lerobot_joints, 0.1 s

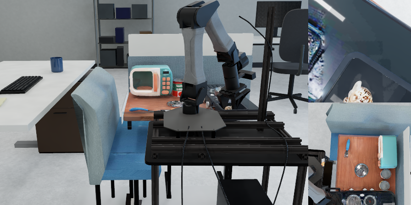R joints -49 85 37 -24 1 4, 157 -181 29, 19 -25 -95, -81 -59 -1, 48. Camera -1112 144 446, 96 -1 -29, -1 -100 0
{"j1.pos": -49.3, "j2.pos": 84.9, "j3.pos": 37.2, "j4.pos": -24.3, "j5.pos": 0.9, "j6.pos": 4.5, "grip.pos": 66}

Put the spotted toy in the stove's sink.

{"j1.pos": -49.5, "j2.pos": 81.3, "j3.pos": 38.8, "j4.pos": -26.8, "j5.pos": 0.6, "j6.pos": 4.3, "grip.pos": 61}
